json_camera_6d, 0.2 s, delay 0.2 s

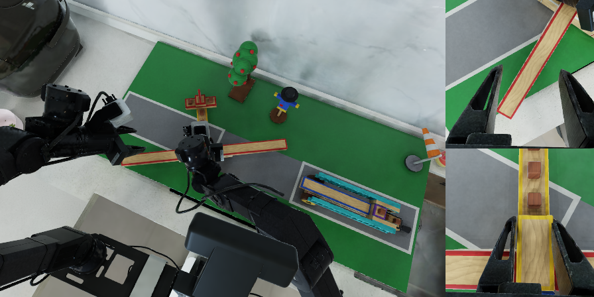R -55 -22 690, -7 -51 86, 100 -9 2, 31. L -209 -21 569, 49 -5 87, 59 75 -29, 49. Camera 740, 0 -29 -96
{"right": {"position": [-0.055, -0.022, 0.690], "rotation": [-0.065, -0.854, -0.517, 0.996, -0.091, 0.024], "gripper": 0.031}, "left": {"position": [-0.209, -0.021, 0.569], "rotation": [0.638, -0.656, -0.404, 0.591, 0.753, -0.289], "gripper": 0.049}}

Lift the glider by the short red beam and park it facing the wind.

{"right": {"position": [-0.053, -0.028, 0.685], "rotation": [-0.054, -0.846, -0.531, 0.996, -0.084, 0.032], "gripper": 0.000}, "left": {"position": [-0.209, -0.022, 0.569], "rotation": [0.638, -0.656, -0.403, 0.592, 0.752, -0.289], "gripper": 0.050}}
